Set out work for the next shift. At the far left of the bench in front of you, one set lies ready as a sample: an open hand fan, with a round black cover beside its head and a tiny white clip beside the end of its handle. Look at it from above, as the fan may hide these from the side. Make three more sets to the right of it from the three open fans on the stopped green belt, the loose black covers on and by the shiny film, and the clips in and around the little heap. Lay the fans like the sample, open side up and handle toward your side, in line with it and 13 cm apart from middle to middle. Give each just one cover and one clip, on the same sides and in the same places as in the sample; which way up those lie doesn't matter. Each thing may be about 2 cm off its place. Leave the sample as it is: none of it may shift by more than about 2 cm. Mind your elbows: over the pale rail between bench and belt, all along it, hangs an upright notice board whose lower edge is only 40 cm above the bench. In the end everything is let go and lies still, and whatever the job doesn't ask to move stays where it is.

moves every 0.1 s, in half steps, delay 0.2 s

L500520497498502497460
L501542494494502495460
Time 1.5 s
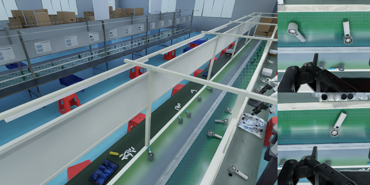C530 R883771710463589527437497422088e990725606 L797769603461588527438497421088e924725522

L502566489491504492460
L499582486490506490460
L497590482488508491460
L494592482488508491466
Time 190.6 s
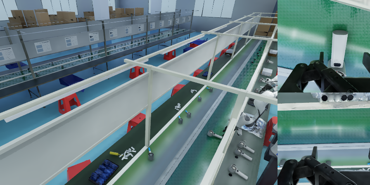C530 R883771710463589527437497422088e990725606 L745849611463589527457509410070e847713597

L490524497493498500500
L492524496493496500500
L492520496493496500500
L493516498
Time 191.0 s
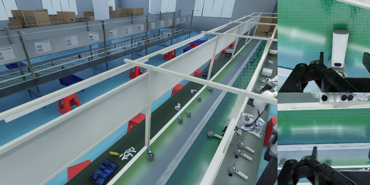C530 R883771710463589527437497422088e990725606 L744850611462589526457508410070e847714598

L496508501
hold
hold
L503494500
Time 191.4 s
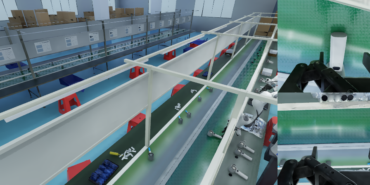C530 R883771710463589527437497422088e990725606 L743853611462589523458505410070e846716600

L503494500
L503496500
L503496500
L503496500
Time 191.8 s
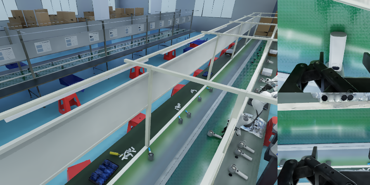C530 R883771710463589527437497422088e990725606 L743853611461589523459505409070e846717601

L503496500
L503496500
L503496500
L503496500
L504496499
L504498499
L506500498
L505502496
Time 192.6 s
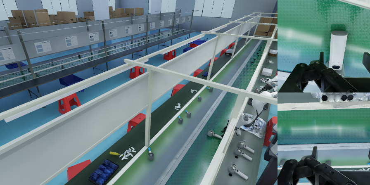C530 R883771710463589527437497422088e990725606 L743852611461589523459506409070e846716600

L505502496
L503502498
hold
hold
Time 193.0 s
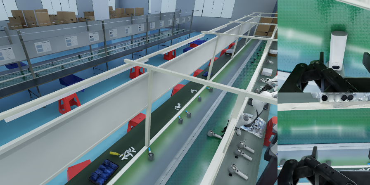C530 R883771710463589527437497422088e990725606 L743852611461589523459506409070e846716600

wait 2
L493508508497502500500
L484518515493502498500
L471536522489500496500
L462554529488498494500
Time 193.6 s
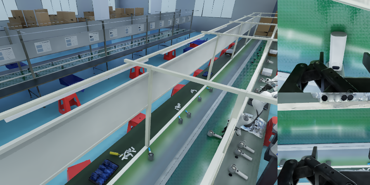C530 R883771710463589527437497422088e990725606 L743852611462589523458505409070e846717601

L456570528489498496500
L455580527489498496500
L460576520492498496500
L464566515495498496500
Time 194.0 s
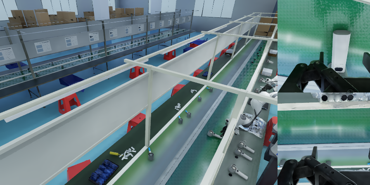C530 R883771710463589527437497422088e990725606 L741854613463591520458503409070e845719603

L471548512
L477534510
L483526511
L487522513
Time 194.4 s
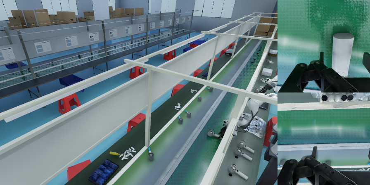C530 R883771710463589527437497422088e990725606 L738862614464592516458499409070e842726609

L488522514502498499460
L490522513502498499460
L490520510502498499460
L492516506500498500460
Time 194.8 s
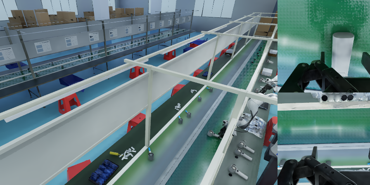C530 R883771710463589527437497422088e990725606 L737862615464592516458499409067e841727610

L494510502500498500460
L497502502501498502461
L498500501501500502466
L498500501501500502466
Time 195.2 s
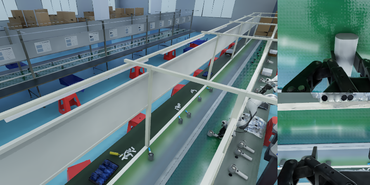C530 R883771710463589527437497422088e990725606 L736865616465592516458500409035e840729611

L498500501501500502466
hold
hold
hold
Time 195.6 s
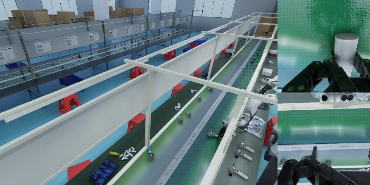C530 R883771710463589527437497422088e990725606 L736865616465592516459500409035e840729611

hold
hold
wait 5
L498488501
L498478501
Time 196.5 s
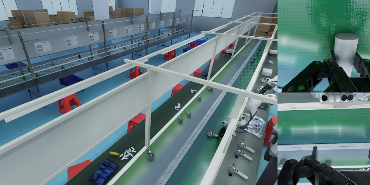C530 R883771710463589527437497422088e990725606 L736865616464592516460500409035e840729611

L498466501
L500454500
L502450499
L506446498503500500490
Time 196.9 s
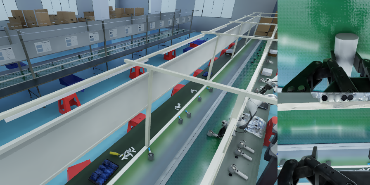C530 R883771710463589527437497422088e990725606 L735864616464592516459500409035e840729611

L510452500
L516460501
L520468500
L523474497
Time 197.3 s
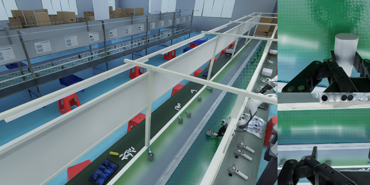C530 R883771710463589527437497422088e990725606 L733861616463591517458500409035e840728610

L522476496
L522476496
L520478497
L517482499
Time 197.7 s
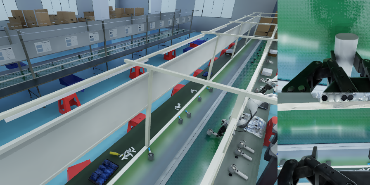C530 R883771710463589527437497422088e990725606 L733860616463591517458500409035e841727610

L512488499
L504496499
hold
L496504501
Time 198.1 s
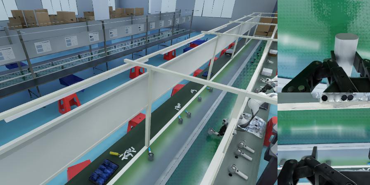C530 R883771710463589527437497422088e990725606 L736857616464592517459501409035e843724608

L496504501
L494504499
L494504499
L494504499
L494504499
L494504499
L494504499
L494504499
L494504502
L494502502
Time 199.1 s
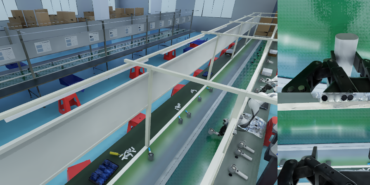C530 R883771710463589527437497422088e990725606 L736857616464592518459501409035e843724608

L494500502
L496500501
hold
hold
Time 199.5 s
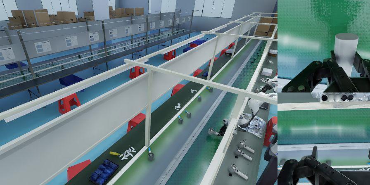C530 R883771710463589527437497422088e990725606 L736857616464592517458501409035e843724608

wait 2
L501498479
L503496458500502500490
L507494430499504498490
L512492410500508497490
L522492403502510496490
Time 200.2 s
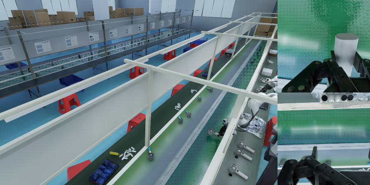C530 R883771710463589527437497422088e990725606 L735857613464592516459500409035e842724608

L526488405505512496490
L529484410505514496490
L530480414506514498490
L531480416506514498490
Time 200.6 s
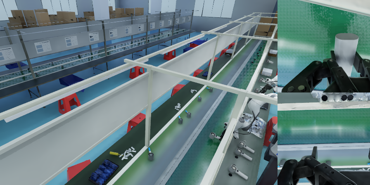C530 R883771710463589527437497422088e990725606 L734858599465593515457498410035e839723605

L530482417509514498490
L530482417509516498490e494460429
L528484415507516500490
L528484415507516500490
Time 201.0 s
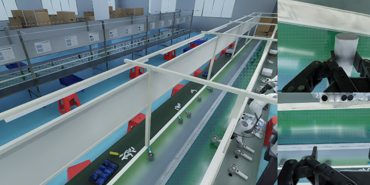C530 R883771710463589527437497422088e990725606 L735857585467593516453499412035e837721599

L530484417507518500490
L532484420507518500490
L535484421507516500490
L538486421507516502490
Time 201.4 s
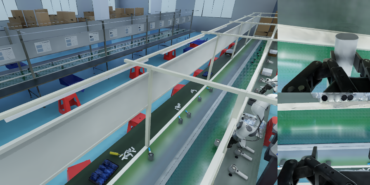C530 R883771710463589527437497422088e990725606 L736857570468593519448500414035e834719592

L542486423507514502490
L547488424507514502490
L551488426507512502490
L554488429507512502490e513468432
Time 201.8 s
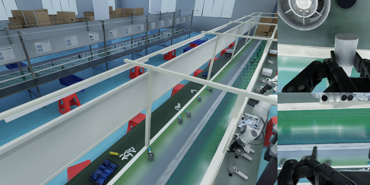C530 R883771710463589527437497422088e990725606 L739856553469593521444500417035e831717585

L557488429507512502490e516468432
L559486432508510504490
L560484437508510507490
L563488437508508507490
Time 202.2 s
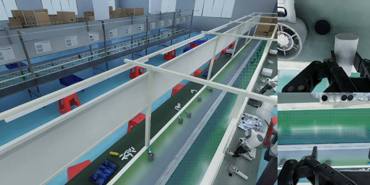C530 R883771710463589527437497422088e990725606 L745856539469593522441500419035e830716579

L565490440506508505490
L562498443506508505490
L557504449506508505490
L546504465506508505490
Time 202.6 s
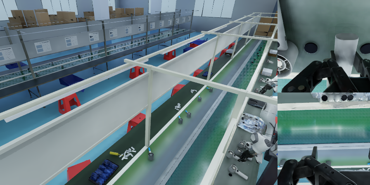C530 R883771710463589527437497422088e990725606 L752856526468592523440499420035e829714572

L537512476505506504490
L531518484505506504490
L526522491504504502490
L521526491
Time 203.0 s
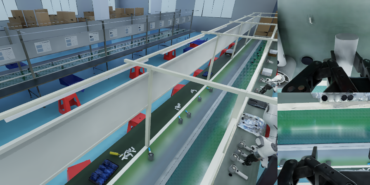C530 R883771710463589527437497422088e990725606 L757857518467591525439500421035e828714568

L516524495
L512520499e490506487
L507518502e490506487
L502518503502504506490
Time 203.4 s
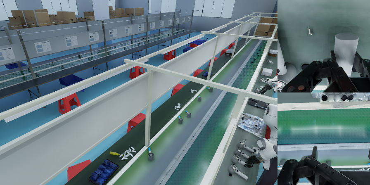C530 R883771710463589527437497422088e990725606 L761860515468591526439501421035e826716567

L500520503502504506490
L500522503
L500518503
L497512502
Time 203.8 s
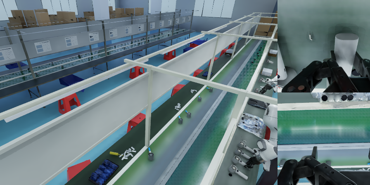C530 R883771710463589527437497422088e990725606 L762862515467591526438501421035e825717566

L495506504
L496504505
L496502505
L498502507
